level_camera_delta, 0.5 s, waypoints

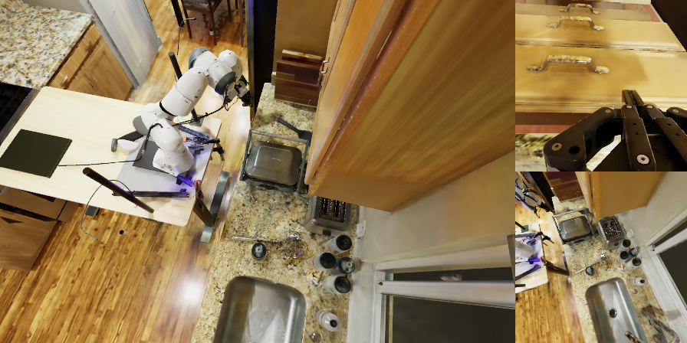R -43 1390 1093, 44 90 -5, 17 -2 99, 0. Camera 1355, 0 92 40, 100 0 0

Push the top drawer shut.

R493587510497504485501
